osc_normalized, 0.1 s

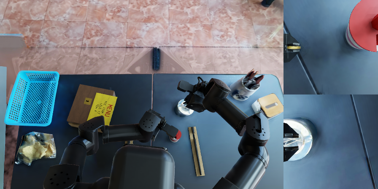R 526 -228 89, 6 31 -95, 98 -21 0, 14. L 369 -44 23, 0 -1 -100, -89 45 0, 4. Camera 40 -1 1257, 40 2 -92, 8 -100 1

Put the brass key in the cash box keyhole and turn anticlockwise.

[0.000, 0.000, 0.000, 0.000, 0.000, 0.000, 0.71, 0.002, -0.001, 0.003, 0.000, 0.000, 0.000, 1.00]
